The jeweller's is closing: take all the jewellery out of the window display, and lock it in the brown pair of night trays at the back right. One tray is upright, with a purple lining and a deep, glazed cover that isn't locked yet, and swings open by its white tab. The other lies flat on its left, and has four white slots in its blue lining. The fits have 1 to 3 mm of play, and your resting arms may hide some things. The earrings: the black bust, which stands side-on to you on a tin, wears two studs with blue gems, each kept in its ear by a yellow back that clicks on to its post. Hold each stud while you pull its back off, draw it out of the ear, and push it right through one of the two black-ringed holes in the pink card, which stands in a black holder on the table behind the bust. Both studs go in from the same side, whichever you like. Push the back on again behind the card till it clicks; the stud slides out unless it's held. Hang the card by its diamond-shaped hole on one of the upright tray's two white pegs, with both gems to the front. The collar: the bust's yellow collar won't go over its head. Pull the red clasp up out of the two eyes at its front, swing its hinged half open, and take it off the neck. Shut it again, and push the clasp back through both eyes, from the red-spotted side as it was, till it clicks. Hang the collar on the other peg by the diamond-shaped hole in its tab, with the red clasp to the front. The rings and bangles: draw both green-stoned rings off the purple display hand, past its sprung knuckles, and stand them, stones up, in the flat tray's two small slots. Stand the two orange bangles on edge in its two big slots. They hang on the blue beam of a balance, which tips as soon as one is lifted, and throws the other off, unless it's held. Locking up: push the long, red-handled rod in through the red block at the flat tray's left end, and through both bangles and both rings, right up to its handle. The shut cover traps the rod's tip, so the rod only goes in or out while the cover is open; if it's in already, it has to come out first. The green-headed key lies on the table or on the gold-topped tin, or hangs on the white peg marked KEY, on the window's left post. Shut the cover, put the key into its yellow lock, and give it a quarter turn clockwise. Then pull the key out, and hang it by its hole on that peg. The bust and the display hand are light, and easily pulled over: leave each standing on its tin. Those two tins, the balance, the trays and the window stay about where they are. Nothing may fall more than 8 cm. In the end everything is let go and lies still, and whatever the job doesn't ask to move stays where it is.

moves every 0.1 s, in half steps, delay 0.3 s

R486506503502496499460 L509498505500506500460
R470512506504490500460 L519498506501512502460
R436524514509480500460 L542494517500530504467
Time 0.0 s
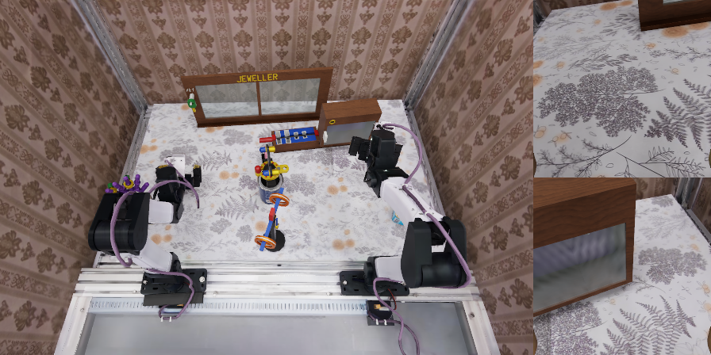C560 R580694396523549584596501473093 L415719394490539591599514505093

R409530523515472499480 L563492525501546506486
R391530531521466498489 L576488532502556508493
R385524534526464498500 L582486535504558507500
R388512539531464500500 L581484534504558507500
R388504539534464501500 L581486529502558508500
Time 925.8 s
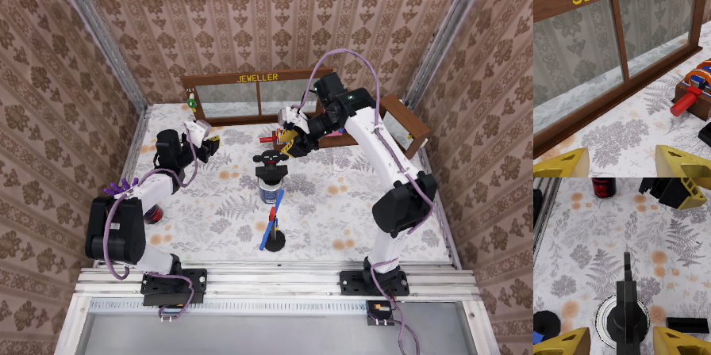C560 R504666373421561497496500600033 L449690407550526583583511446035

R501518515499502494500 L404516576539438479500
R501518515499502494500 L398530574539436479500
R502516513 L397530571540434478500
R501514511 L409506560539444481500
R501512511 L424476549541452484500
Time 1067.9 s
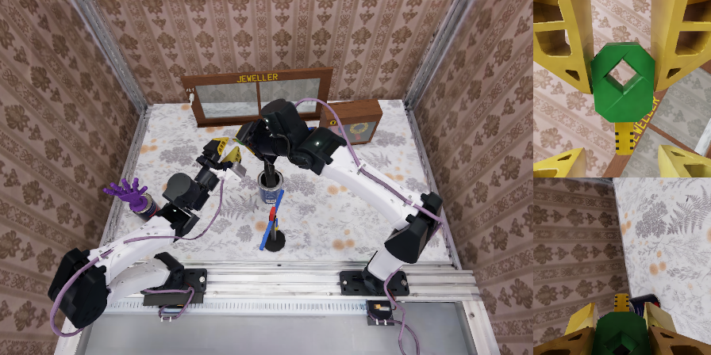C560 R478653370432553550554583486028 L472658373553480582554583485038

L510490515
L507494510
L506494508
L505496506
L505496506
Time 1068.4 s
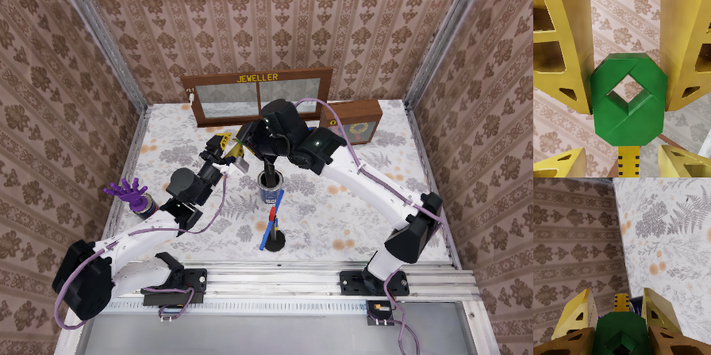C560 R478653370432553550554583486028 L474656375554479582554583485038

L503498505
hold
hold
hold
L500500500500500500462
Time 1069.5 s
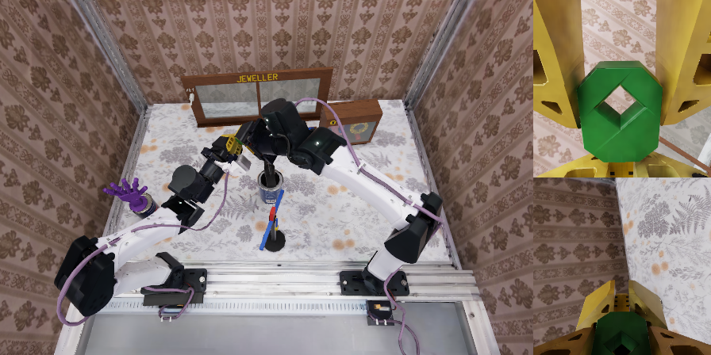C560 R477653370432553550554583486028 L475656376554480581554583485009

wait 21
R501502497497500499515
R501502497497500499515
R502502499498500501513
R498496501
R498496501 L501504497
R498496501
R498496501
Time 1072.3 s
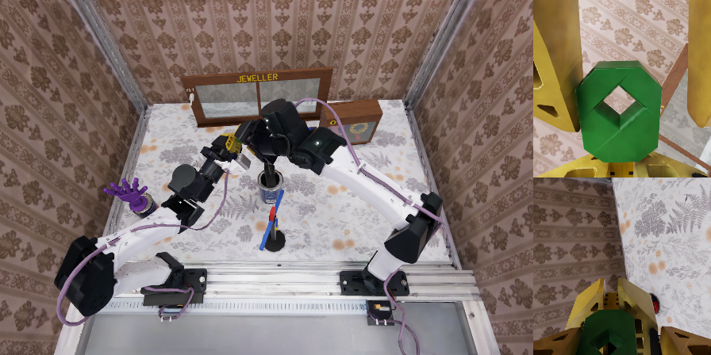C560 R478654369432554550555583485041 L475655377553479582554583486009

R498496501
R498496501
R499496503
R499496503
R498496501
R498496501
R497496499
hold
R498496501
hold
hold
R498496501
hold
R498496501
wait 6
R498496501
R498496501
R498496501
R499496503
R501496502502500499514
R501496502502500499514
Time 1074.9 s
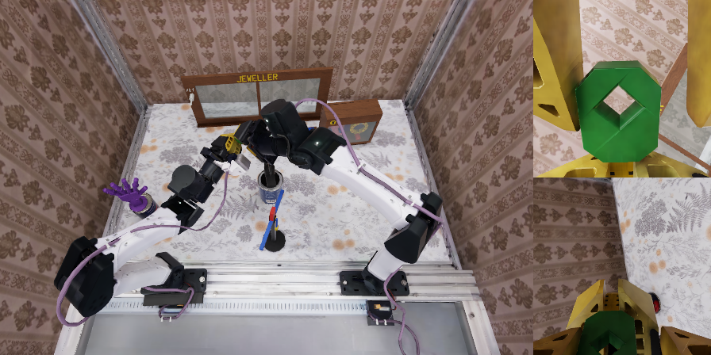C560 R478654369432554550554583485041 L474656377553479582554583486009

R501496502502500499508
R503496501
R516486492
R530476483
R540466473
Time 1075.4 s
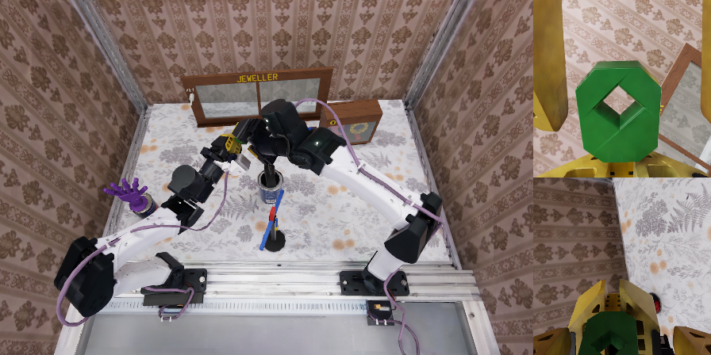C560 R478654370432553550554583485055 L474656377553479582554583486009

R551460464
R550462466
R544472472
R531490481
R522498487497500495500
R519498489
R519496489
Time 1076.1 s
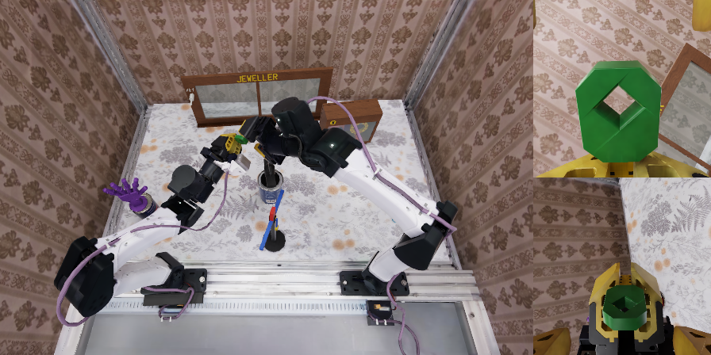C560 R483648366431551551552584486055 L474656377553479582554583486009

R518494491
R518494491
R518494491
R518494491
R517494489
R517494489
R517494489
R517494489
R517494489
R516492492
R513492494
R505494497
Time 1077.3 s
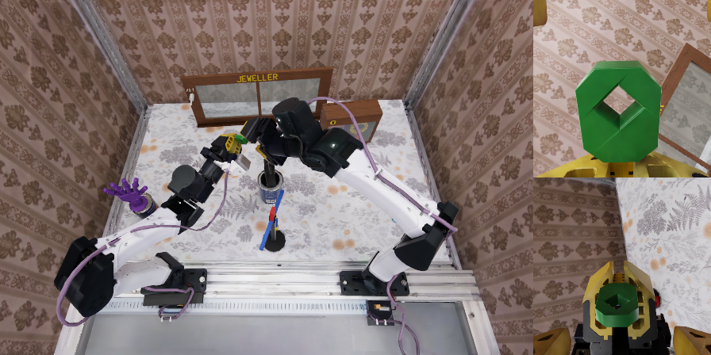C560 R484648365432553551553583485055 L474656377553479582554583486009

R502496499
hold
hold
R500496500
R500496500
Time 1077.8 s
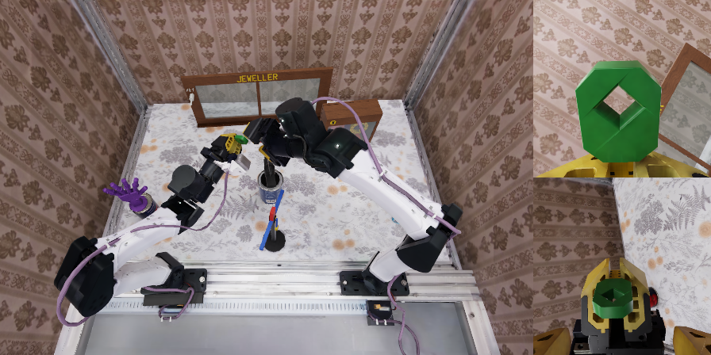C560 R485648364432554550554583484055 L474656377553479582554583486009

R500496500
R500496500
R500496500
R500496500
R512498501504498494500 L489510510497498495492
R525500501505498488500 L480518519495496489492
R556504501514496475500 L453544541488488475492
R583502501522494463500 L432562556481484461492
R594502501524492457500 L425566561480482454492
R593510499524492453500 L428550553482484451492
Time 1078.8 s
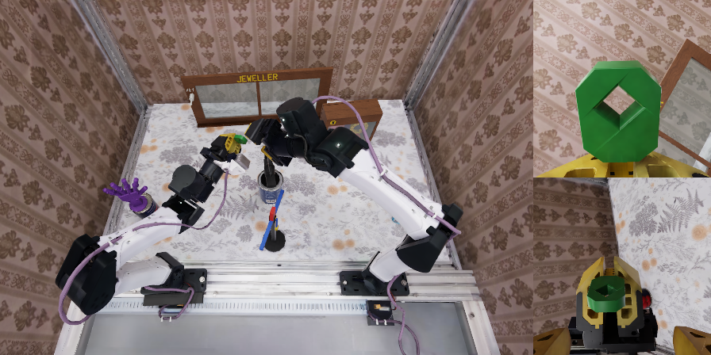C560 R487649365434556550558581486055 L473658379551480583556582485009

R594518501524494450500 L429536550487484446492
R598520505525494447500 L424534553489482445492
R604522507525496446500 L419542558486480444492
R606530508525496441500 L419548558486478444492
R604536507522496440500 L417548558486478444492
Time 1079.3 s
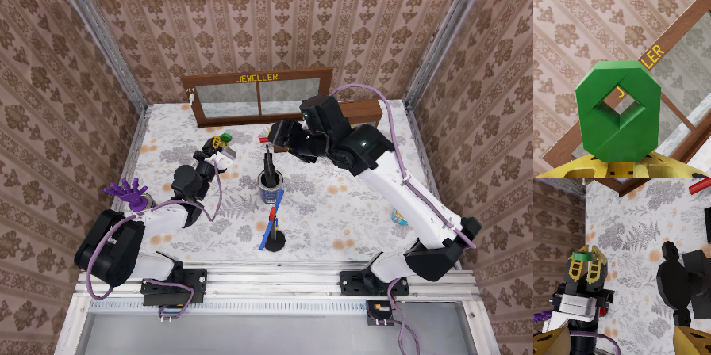C560 R504648365444562555574567500055 L459675391536485592573565482009

R605538509521496438500 L416546561486476444492
R602532508523496442500 L417538563489476445492
R597528508522494445500 L423528565491476446492
R602526508523494442500 L421534570491476444492
R605524511524494439500 L417546572488474444492
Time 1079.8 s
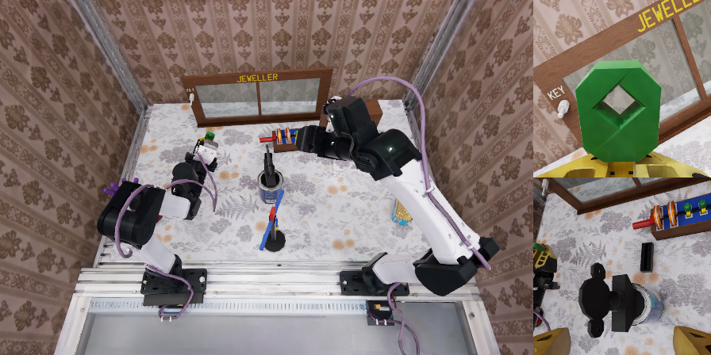C560 R523650366461566564590541512055 L444692403518494598591540486009

R588522510521496447500 L423544575489476450492
R564514513517496458500 L433540573488480457492
R535506516512496474500 L457522572492486470492
R516502519510500484500 L474518569492490479492
R507502519506502490500 L487518555492494488492
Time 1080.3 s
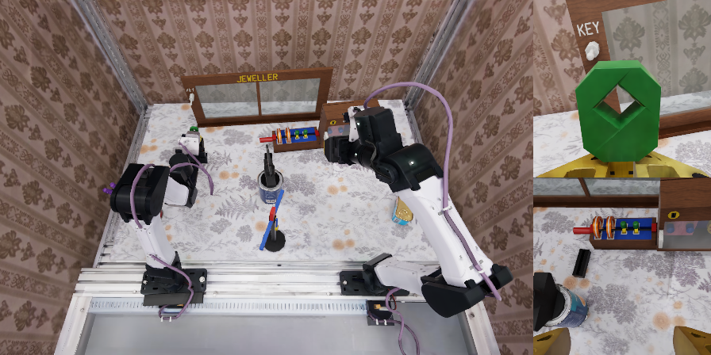C560 R542654365479566572598510519055 L429702417502500600599511498009

R503502516505504493500 L488520544492496493492
R503500516505504496500 L486520525491496495493
R503500516505504497500 L487518515491496495493
R503500514505504497500 L489516510492496497492
R503500514505506497500 L492512511494496496492
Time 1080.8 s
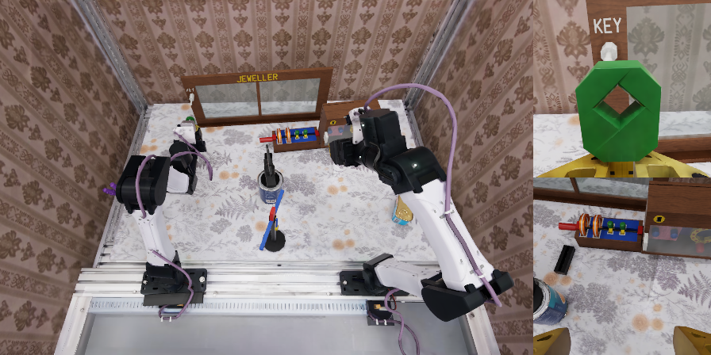C560 R545655365482566573597502523055 L426702427499500600600502501009

R503500514504506498500 L492510511495496498492
R503500514504506498500 L492510511495496498492
R503500514504506498500 L491510509495496498492
R503500514504506498500 L491510509495496498492
R503500514504506498500 L491510509495496498492
R503500514504506498500 L491510509495496498492
R499502512 L491510509495496498492
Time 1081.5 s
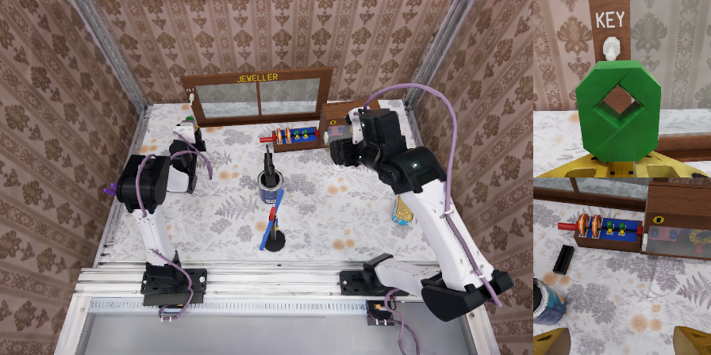C560 R545655365482566573597501523055 L426703428499501600600501501009

R500506509 L493510508495496498492
R497508508 L492510506
R496508506 L493508504
R495508504 L494506501
R495508504 L494502501
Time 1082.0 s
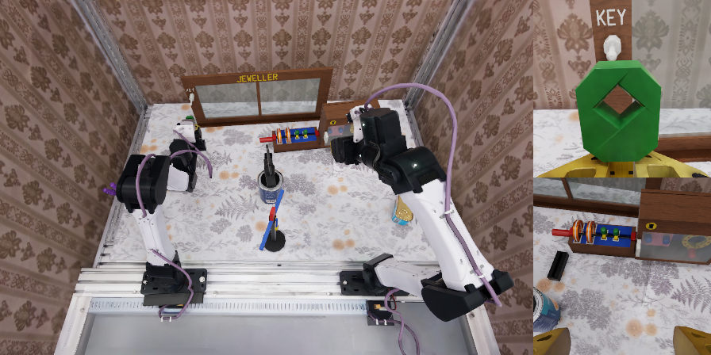C560 R546654366484564575598500521055 L425704429498503600600501502009

R495508504 L496502500
R495508504 L496502500
R495508504 L496502502
R495508504 L496500502
R495506504 L496502502
R496504502 L496500502
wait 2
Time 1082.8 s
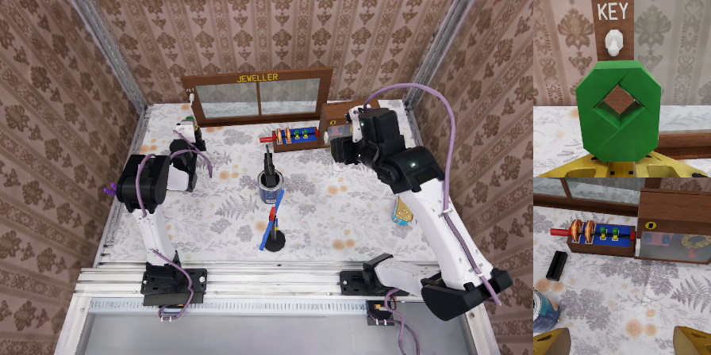C560 R546655367485565575598499520055 L425704429498504600600501502009

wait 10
L500500504
L500500509
L498502519
L498502528
L498504532
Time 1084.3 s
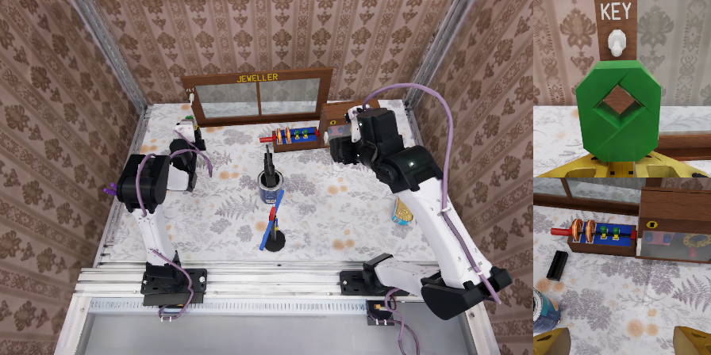C560 R546655367485565575598500520055 L425704429497504600600501503009

L499506534
L501506533
L502508530
L503506521
L503506516
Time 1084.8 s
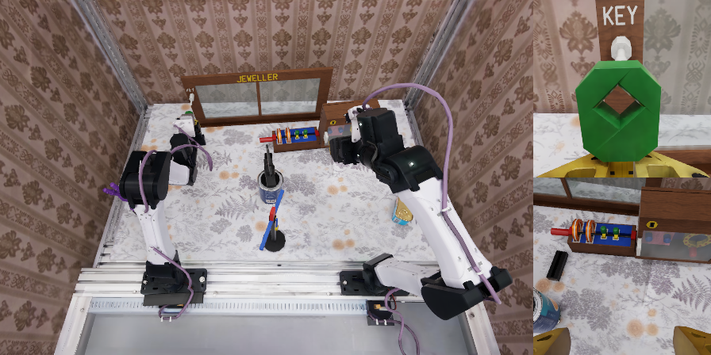C560 R546655367485565575598500520055 L424704436496503600600501504009

L505506515
L504506518
L506506517
L505506515
L506504513
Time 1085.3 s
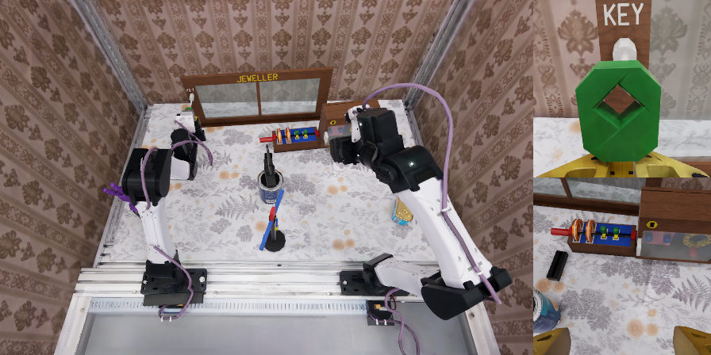C560 R546655367485565575598500520055 L423704440495503600600501505009

L506504508
L506504504
L507504501
L507504501
L507502501
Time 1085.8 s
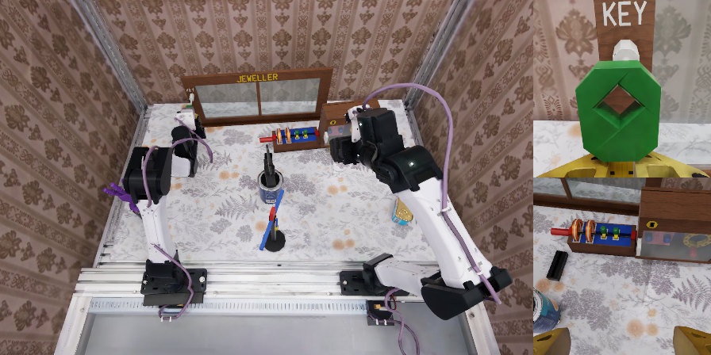C560 R546655367485565575598500520055 L423705443495504600600501505009

L507502501
L507500501
L507500501
L505500502
L507500501
L507500501
L507500501
L507500501
L504500500
L507500501
L507502501
L507502501
L507500501
L507500501
L506498499
L507498501
L507498501
L506498499
L506498499
L506498499
L506498499
L507500501
L506500499
L506498499
L506498499
L509500505
L513498509
L513498509
L512502505
L512504501
